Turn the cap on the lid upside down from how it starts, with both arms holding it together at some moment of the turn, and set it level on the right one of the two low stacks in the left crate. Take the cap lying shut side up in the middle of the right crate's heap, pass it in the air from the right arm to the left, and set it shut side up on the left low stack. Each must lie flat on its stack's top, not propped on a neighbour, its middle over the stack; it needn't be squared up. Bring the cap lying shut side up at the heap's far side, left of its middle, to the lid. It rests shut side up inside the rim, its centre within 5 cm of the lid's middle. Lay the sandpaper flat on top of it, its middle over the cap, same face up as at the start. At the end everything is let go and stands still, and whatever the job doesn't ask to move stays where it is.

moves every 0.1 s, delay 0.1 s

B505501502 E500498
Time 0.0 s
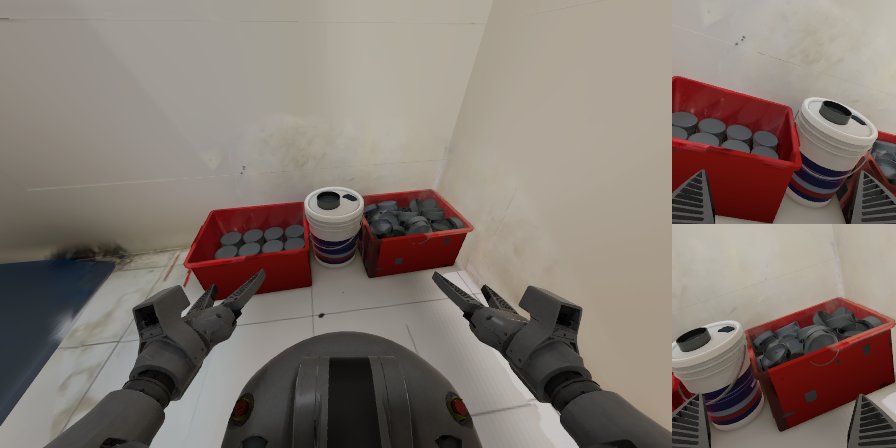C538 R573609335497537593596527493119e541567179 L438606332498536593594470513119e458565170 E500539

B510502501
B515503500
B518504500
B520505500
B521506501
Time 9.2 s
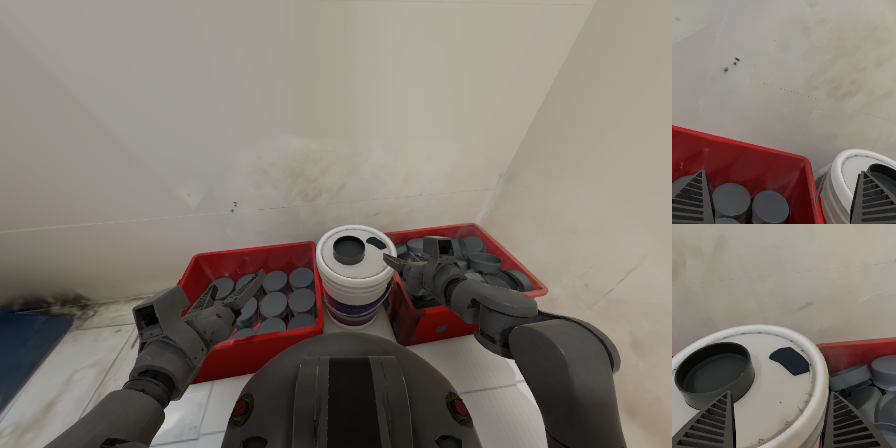C539 R548625364480552583598510517073e564609220 L444609329501536593595470511119e459568165 E500539

R468509554497490492490e513504577
R474507546497492493489
R480505538498493495494
R487502526499495496495
R490501517499497498500
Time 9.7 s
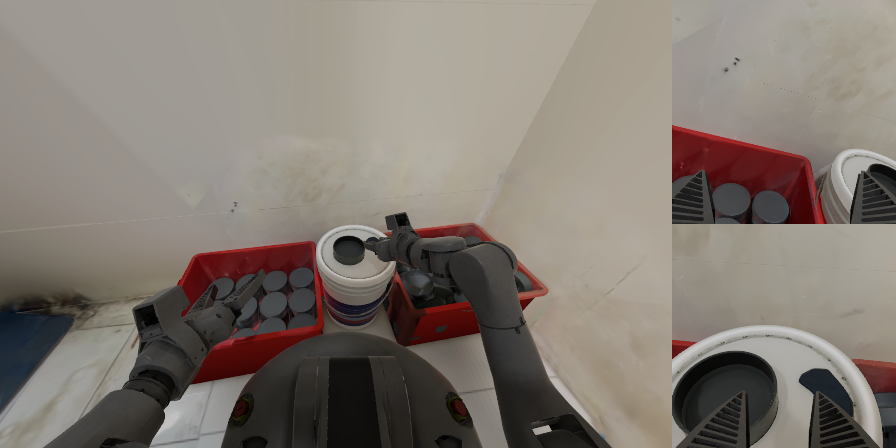C539 R534631385475559576595501531052e569611251 L444609329501536593595470511119e459568165 E500539

R494501508
R498500503
R499501500
hold
hold
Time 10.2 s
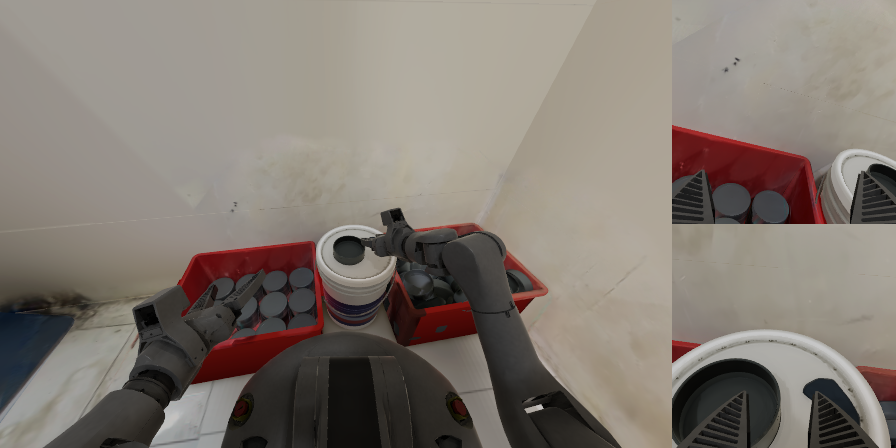C539 R533631388474560575595500533051e569610256 L444609329501536593595470511119e459568165 E500539

hold
hold
hold
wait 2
R497504506498500499495
R495508511496500498495
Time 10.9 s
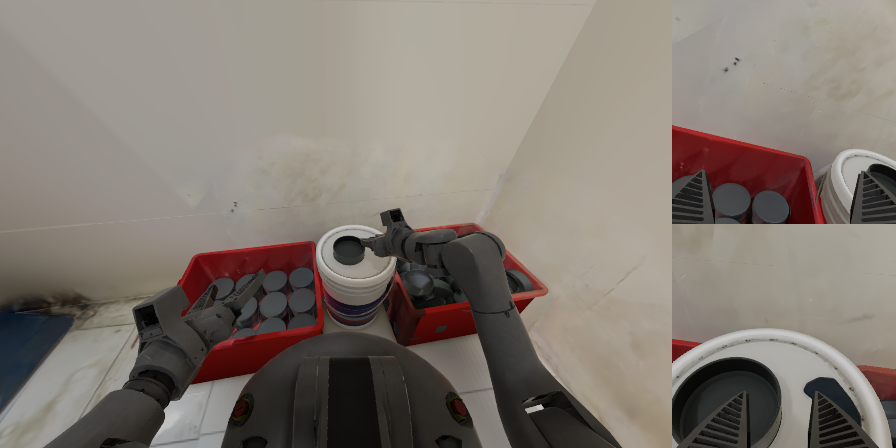C539 R532632388473561575594501533050e570610257 L444609329501536593595470511119e459568165 E500539

R498511518496500497492
R498514521495500497495
R497515516497500499500
R498513512499501499500
R499516508
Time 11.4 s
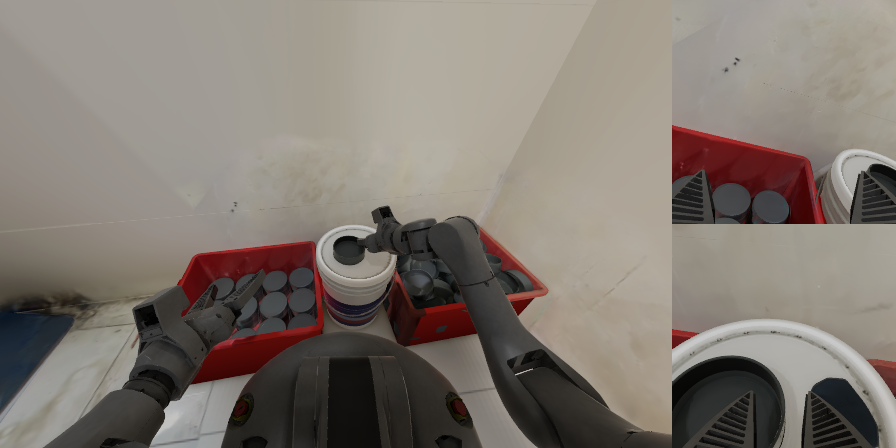C539 R529639395475567570594500533040e572607267 L444609329501536593595470511119e459568165 E500539

R499517507e511499501
R500515506500500500495e515499501
R504513506500500500495
R503506504
R500502501
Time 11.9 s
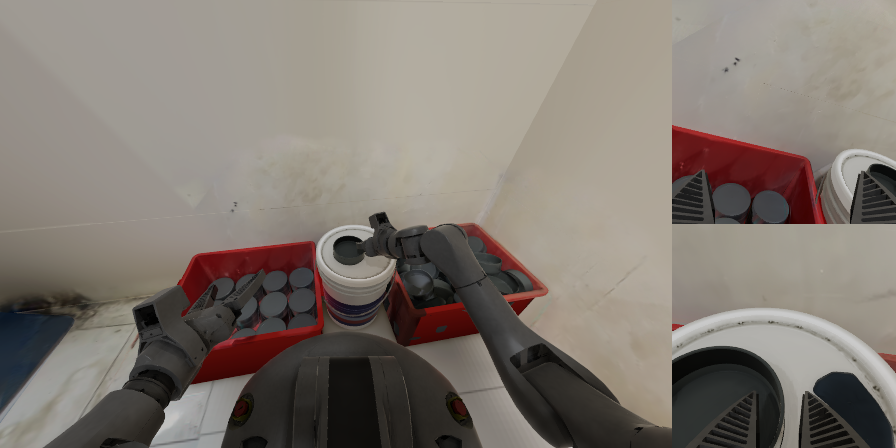C539 R528646398475567570594500533035e575606268 L444609329501536593595470511119e459568165 E500539

R499500501500500500466
R499500500500500500466
R499499500500500500485
R500500500500500500493
R500500500500500500493
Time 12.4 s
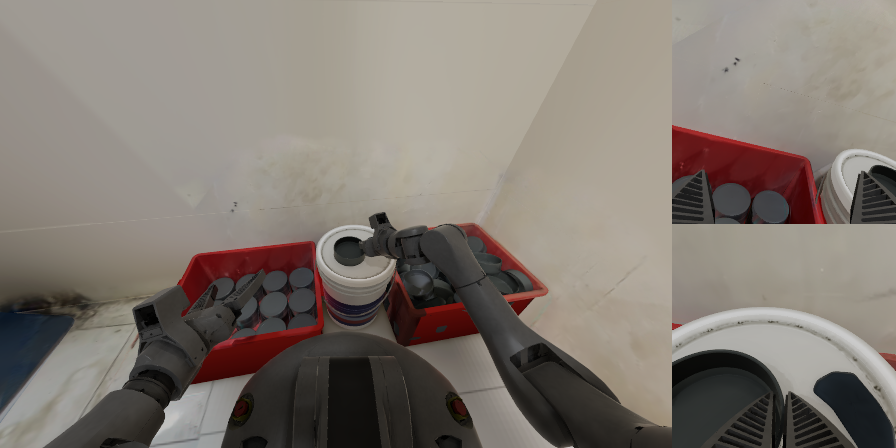C539 R528646398475567570594500533008e575606268 L444609329501536593595470511119e459568165 E500539

R500500500500500500493
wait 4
R500492500 L503500502501502500500
R500484500 L506500504501504500500
R500470500500501502493 L513499509503510501500e465508504
R499462499499501504493 L520499512504514501500e453511507
R495469493495502514493e497495512 L528498517505519502500
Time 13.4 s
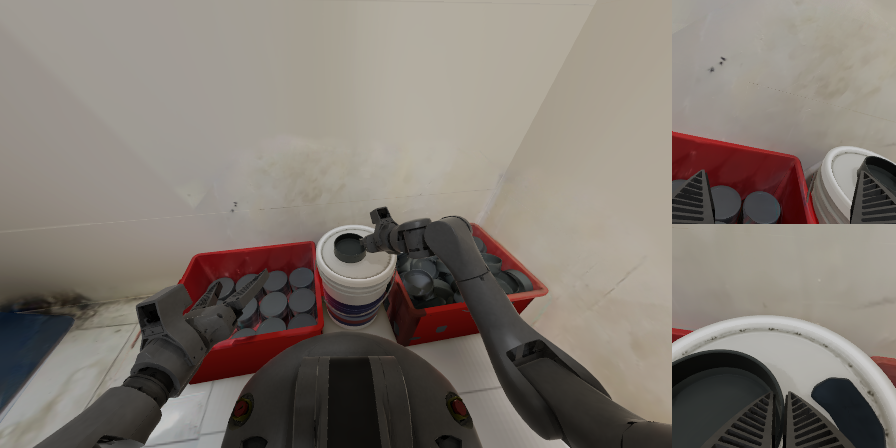C539 R528640397475568569595502533008e574606270 L447610330509534594595470502119e452571167 E500539

R493479488492503522493e506497505 L532497520506522503500
R498489485490504525493 L534497522507524503500
R497493482489504528493 L534497523507525502500
R493495478488504530493 L534497523507525503500
R492496477487504530493 L533496523507524503500
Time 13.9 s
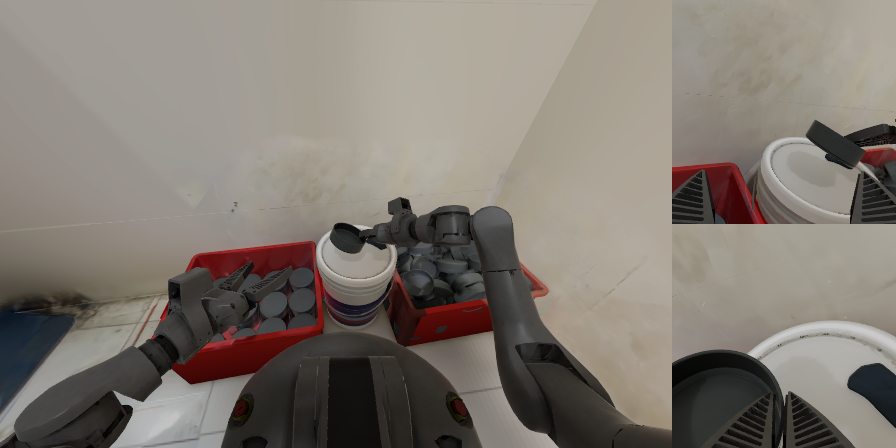C539 R525629390450562561586545525008e573605271 L463609339544525586589476462119e429582181 E500539

R493497478487504529493e507505487 L532495524508524503500
R494496479487504529493e511506483 L532494524508524503500
R500497481487505529493 L531495524508524503500
R499497480487505529493 L531495524508524503500
R495495479487504530493 L528495525508523504500
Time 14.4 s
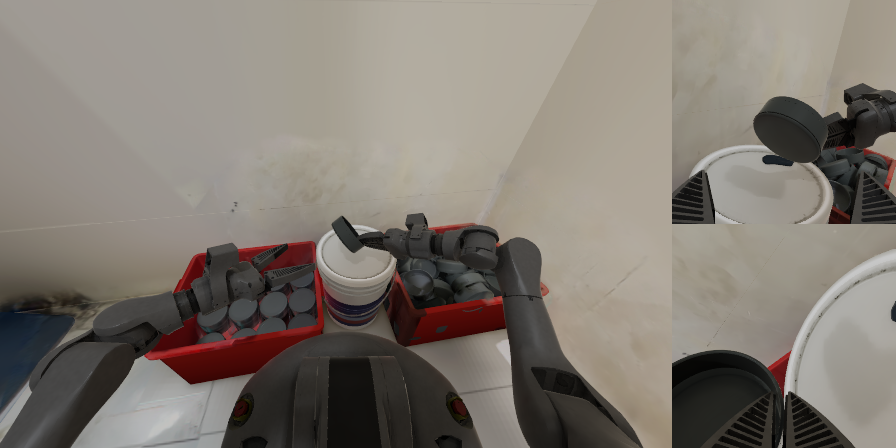C539 R521625379426541553551586505008e575608264 L481609349576519563565484426119e409590210 E500539

R495494480487504530493e513507471 L526493526509523504500
R496494481487505529493e516506468 L523493524508520503500
R500500481487505526493 L518492523507517503500
R498500483489503523493 L515493519506514502500e492486555
R497498487491502519493e504502480 L511493517506511502500e493483547
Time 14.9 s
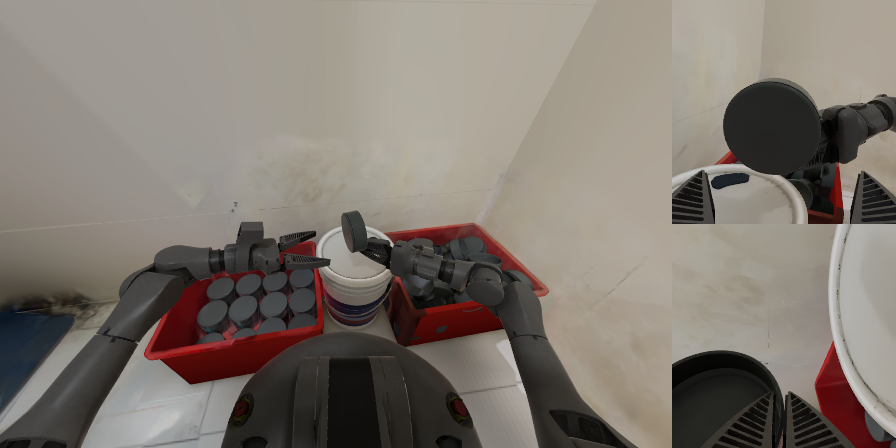C539 R518620370416512553504599484007e577610252 L495609357593517533534495406119e402590243 E500539

R498498491494502513493e509501483 L505494513504507502500
R502502495496502508494 L504493509503505501500
R501501497498501504494 L502496505
L500498503e496493505
Le495494502
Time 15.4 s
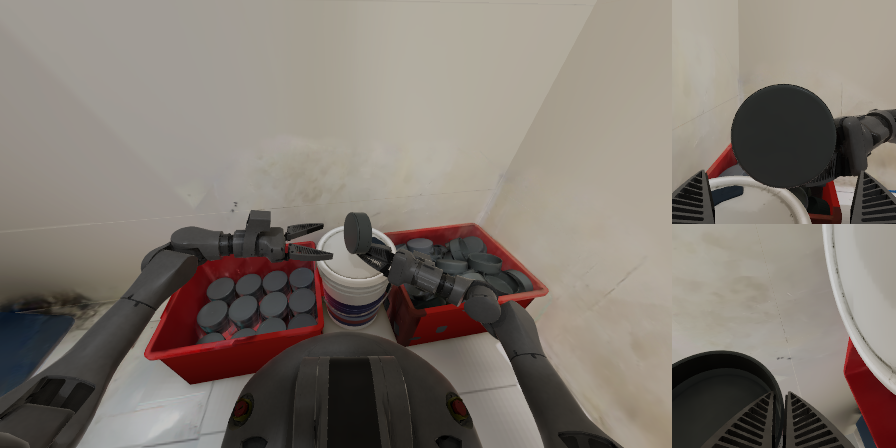C539 R518620366416502554487596476007e578611247 L498607361596517524524500403119e401586256 E500539

hold
hold
hold
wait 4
L508502502
L515503503
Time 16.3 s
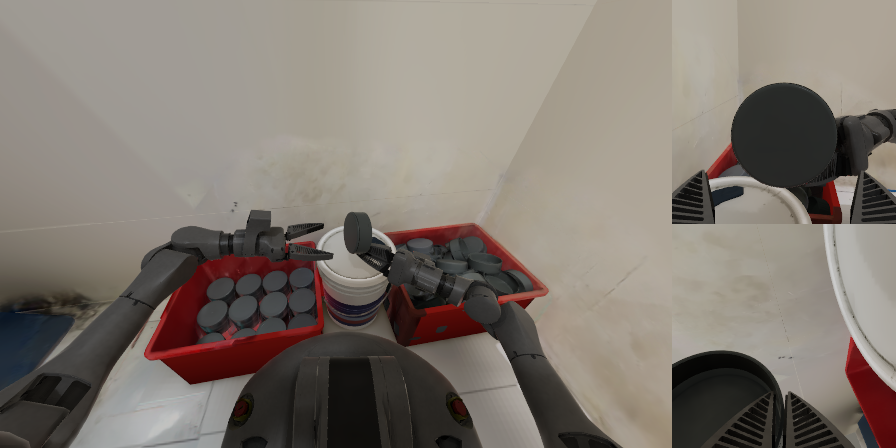C539 R518619366416501554486596476007e578611246 L498607361596517524524500403119e400584257 E500539

L524504505
L530505507e506500516
L527504507e504498516
L519500507501501500500
L513496505
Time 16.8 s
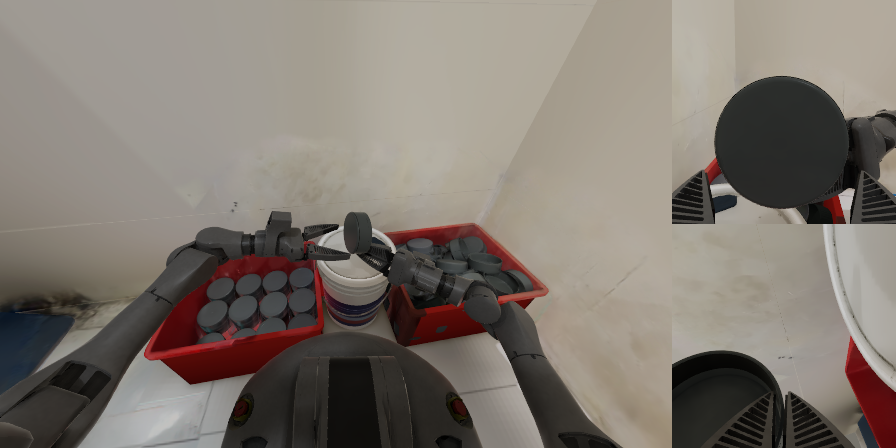C539 R518619366416501554486596476007e578611246 L510610364596517523524500403119e402585262 E500539

L511494504
L507491502
L505488501
L503487501
L501487501e494492502
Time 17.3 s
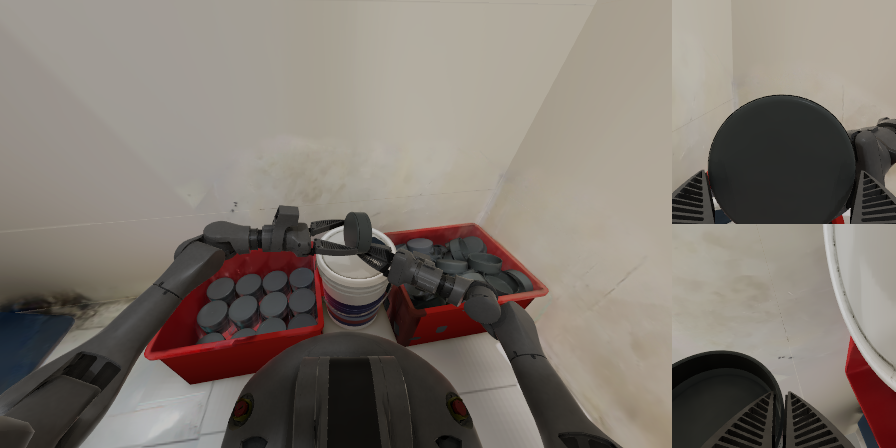C539 R518619366416501554486596476007e578611246 L514606365596517523523500403119e403585265 E500539

L500492501e495493501
hold
L500500499500500500495
L500500499500500500495
L500501499499500500492
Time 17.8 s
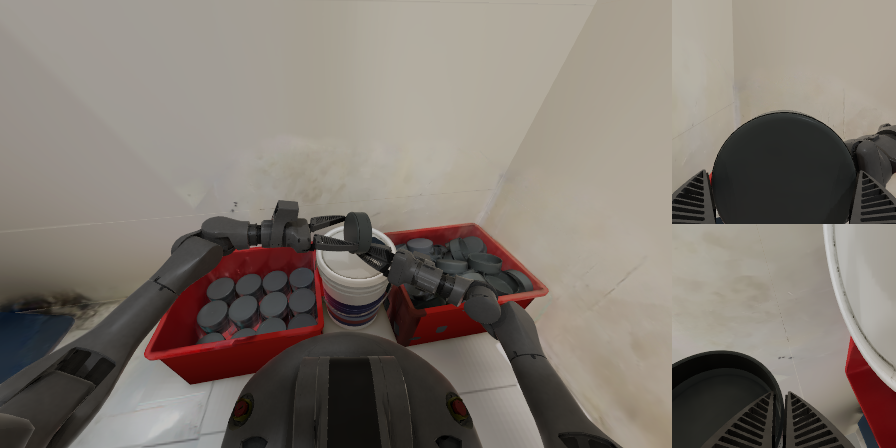C539 R518619366416501554486596476007e578611246 L515603366596517523523501403116e402583265 E500539

L500501500499500500492
L500500500500500500495
L500500500500500500495
L500500500500500500506
hold
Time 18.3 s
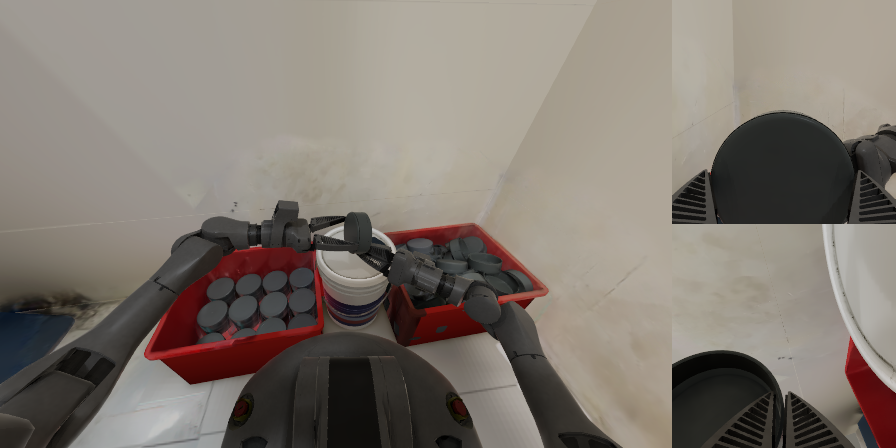C539 R518620366416501554486596476007e578611246 L515603365596517523523500403115e402583265 E500539

hold
hold
R500500500500500500534
R500500500500500500534
R500500500500500500526
R501500500500500500505
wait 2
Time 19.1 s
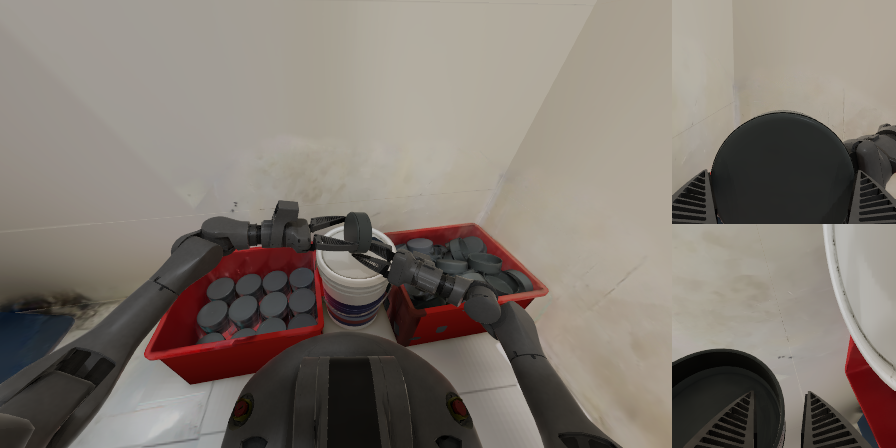C539 R518619366416501554486596476039e579611247 L515603365596517523523500403115e402583265 E500539

hold
R506501502 L493499498
R511502503 L485497496
R520503506500500499500 L475497493499500501500
R528504509500500498500e529493508 L469498492
R536506512501500491508e540489509 L461511492496497508500
R541511513501499483508 L455523493492495514500
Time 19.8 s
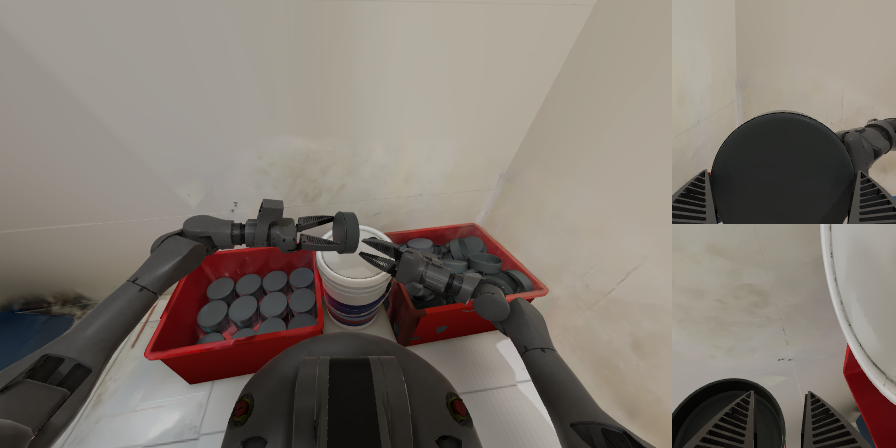C539 R525621368415503553488596476041e586609250 L504602364595520524524500403115e397579261 E500539

R547510514501498477514 L448533492488493520500e473458486
R550510515501497474511 L442538493487492523500e475453489
R553509517502497473515 L438540492487492525500
R553509517502496473511e544467521 L438538492487492525500
R553511516502496472515e542464520 L438537493487491525500
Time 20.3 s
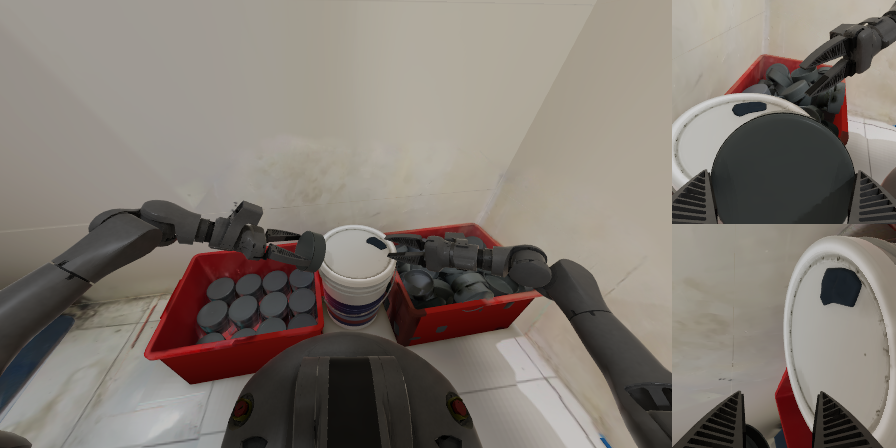C539 R547627374420535549528593478061e604599258 L477618360578556527538491408115e387561256 E500539

R560509519503498471511 L437536495487491525500
R557508518502497472515 L437533496488491524500
R553508516502496472511 L438528499489492524500e503486522
R555506518502497472515e520468519 L439527499489492524500e505490528
R553505518502497473511e518469516 L443523502489491523500
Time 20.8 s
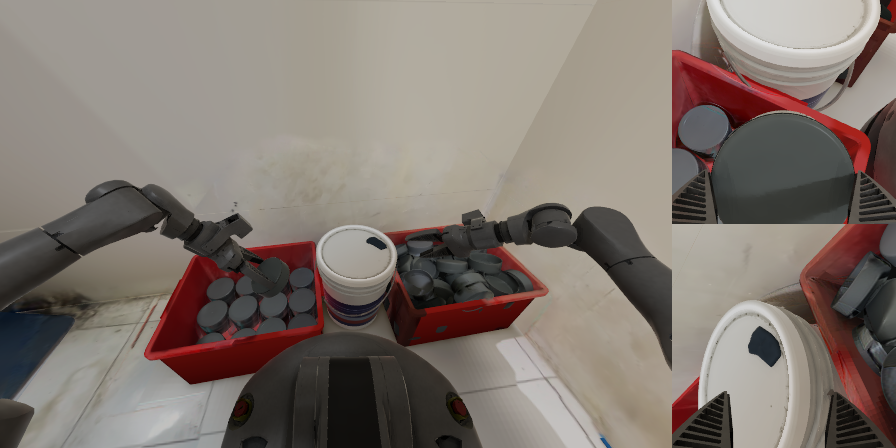C539 R573635380443568545570570484083e617585268 L445640354542589517555490417114e386549263 E500539

R558502521503497472515 L444523504491491521500
R555501520503497473511 L448522506492492520500
R552502518503496473515 L457529501493494516500
R551504518503496473511e505483512 L467529502496495512500
R548505516502497476515e506484509 L474537496497497508500e507505512
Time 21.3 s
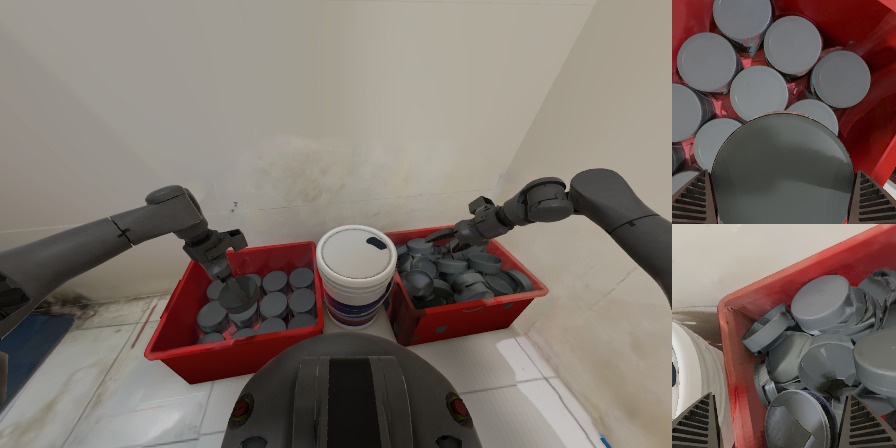C539 R600641388478587544595529491106e621575276 L419657351507600503568497426114e390548277 E500539

R549501519503498478510 L479542492497498505500e506509508
R540507515503498484508 L484543493499499503500
R529515510502498490500 L488550489
R525524505501499495500 L492555483
R525528503e503498496 L492555481
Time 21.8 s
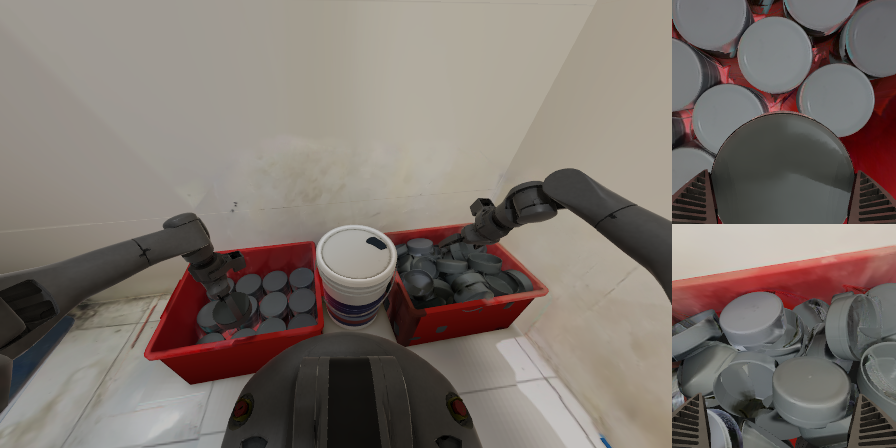C539 R620648393502588547600500496119e622572278 L410678348500600501570501428114e393555279 E500539

R522526501e503498497 L494549483
R523517504 L495543485
R515512503 L497530490
R510509502 L499521493
R505504502 L500510497
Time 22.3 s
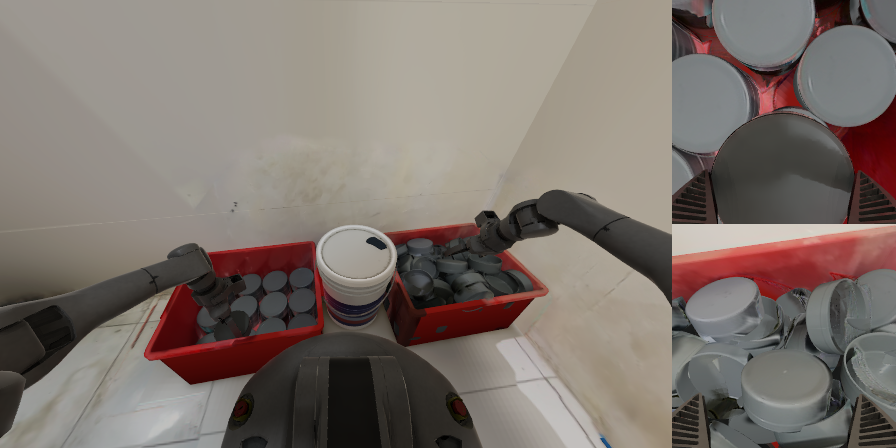C539 R628659393503588547600499495119e623572277 L406698342500600500570500428114e396564277 E500539

R502501502 L501504498
R501499502
R501499502
R501499502
R501499502
R501499501
R501500501
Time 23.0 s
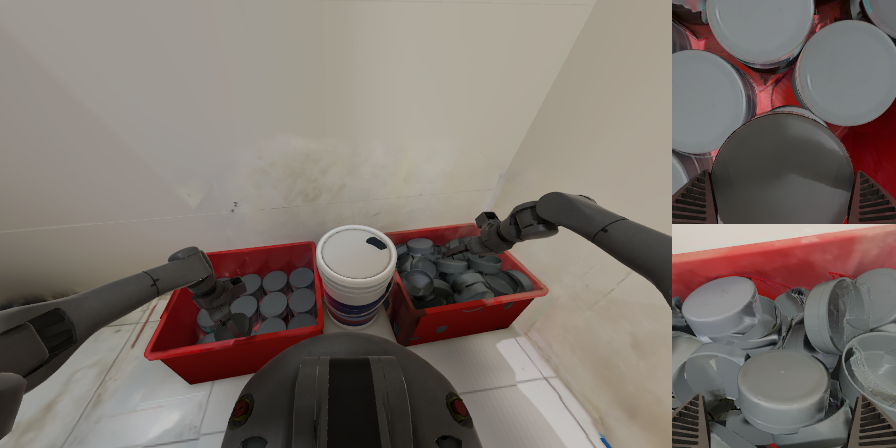C539 R629659394503588547600499495119e623573277 L406700341500600500570500428114e396565277 E500539

hold
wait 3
L499506497
L499512494
L499520492
L500525494
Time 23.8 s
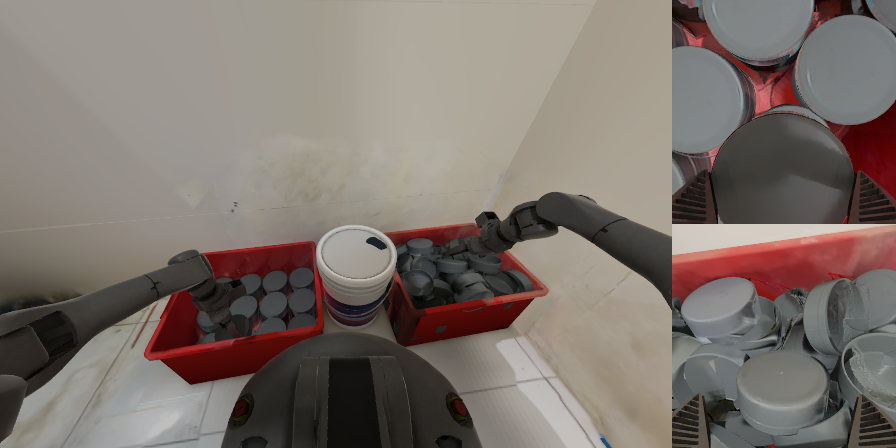C539 R629659394503588547600499495119e622573277 L406702340500600500569500428114e397566277 E500539

L500527496
L500528497
L500521499
L500515499
L499511499
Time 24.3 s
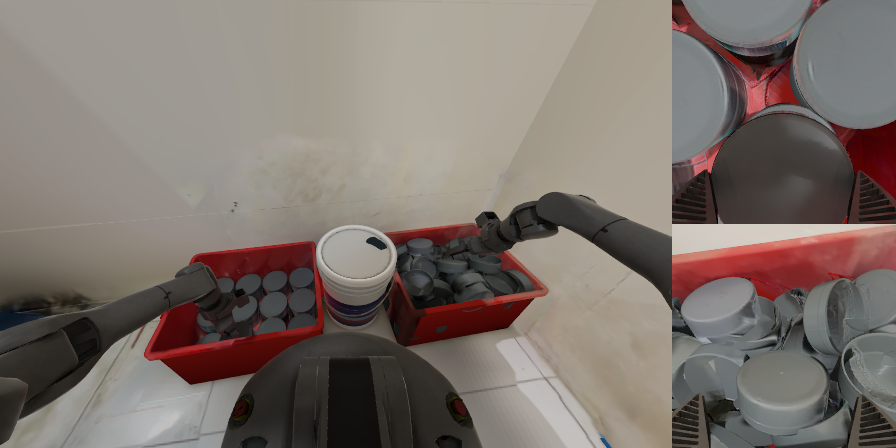C539 R629659394503588547600499495119e622573277 L406714339501600500570499428114e401572279 E500539

L499510500
L499506500
L499502500
hold
hold
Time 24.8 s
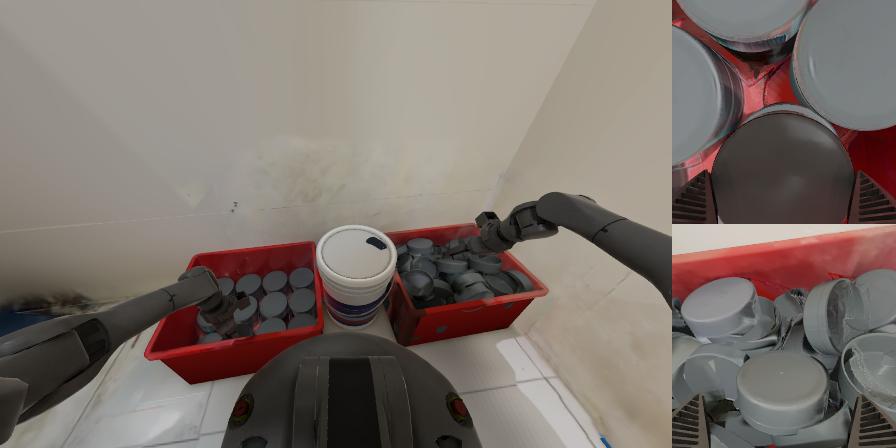C539 R629659394503588547600499495119e622573277 L406717339501600500570499428114e402574279 E500539

hold
hold
hold
L499500501500500500514
L499500501500500500506
L499500500500500500505
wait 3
R500504501 L501492500
R501509502501500500500 L501484500
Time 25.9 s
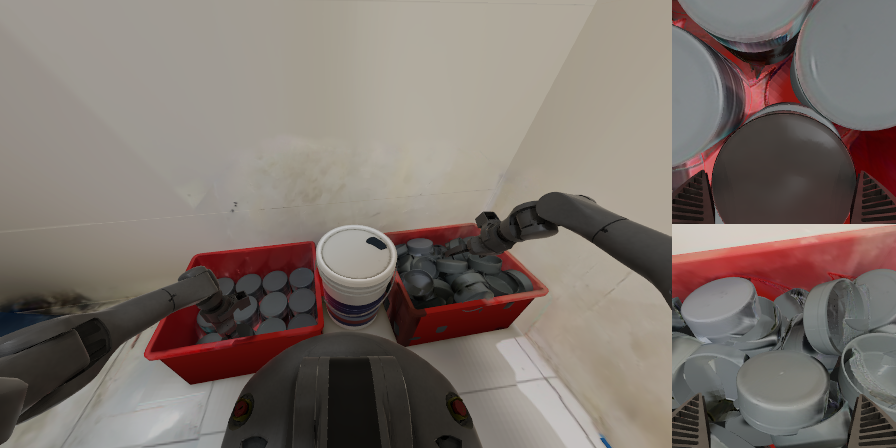C539 R629660394503588547600499495119e622573277 L406716339501600500569500428118e402573279 E500539

R501517505503500500500 L500476500
R501525505503500500500 L500472499
R501529504503500500500 L502462504
R501527505504500500500 L504455509
R500523504 L507442517
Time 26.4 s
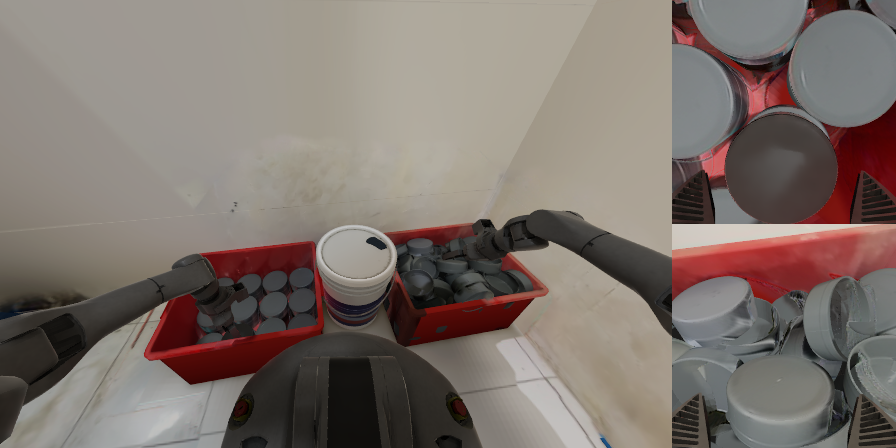C539 R630669397503585552600499495119e620577276 L408703340501600500569499428118e397566277 E500539

R500519503 L509434521
R499515505 L508432523
R499511507 L507434524
R499511507 L506443521
R500510508 L505452519
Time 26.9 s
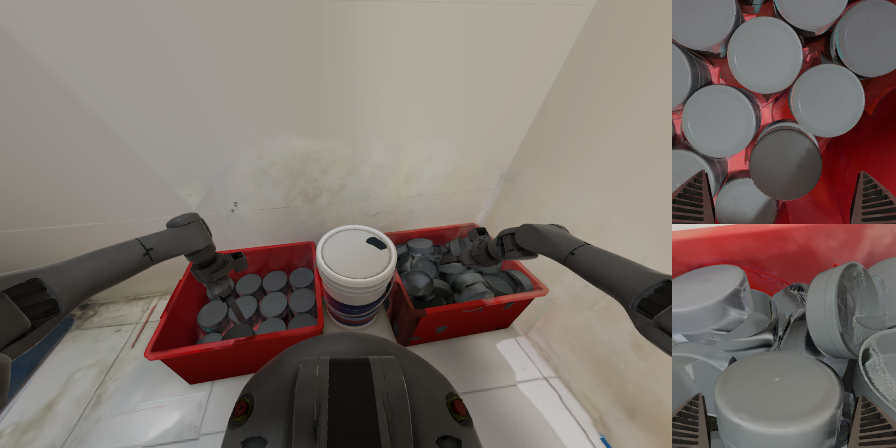C539 R631677399504585553600499495119e616580277 L413673348501600499569498428119e394554281 E500539

R499509507 L503467513
R499507506 L502477510
R499503504 L500488505
R499500502 L499495502e500493502
hold
